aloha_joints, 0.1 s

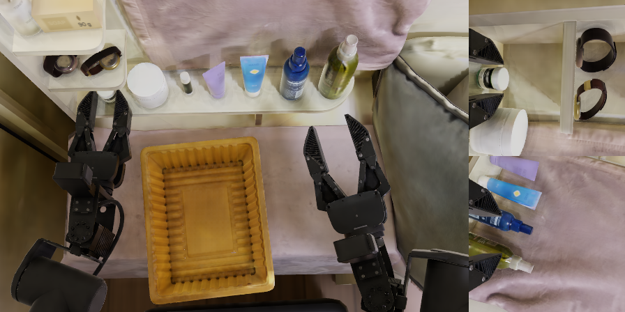R joints -18 -64 77 -127 -17 -5 -63, 397 -143 225, 97 23 2, 21 -91 35, 49. L joints 14 26 -19 -100 21 -12 18, 492 227 121, 100 -5 -8, -4 -100 3, 40. Camera 165 -4 950, 25 1 -97, -2 -100 -2
[0.237, 0.450, -0.331, -1.738, 0.366, -0.208, 0.312, 0.37, -0.315, -1.118, 1.344, -2.215, -0.291, -0.091, -1.102, 0.46]

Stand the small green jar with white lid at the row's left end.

[0.241, 0.451, -0.329, -1.743, 0.365, -0.204, 0.313, 0.41, -0.315, -1.118, 1.344, -2.215, -0.291, -0.091, -1.102, 0.46]
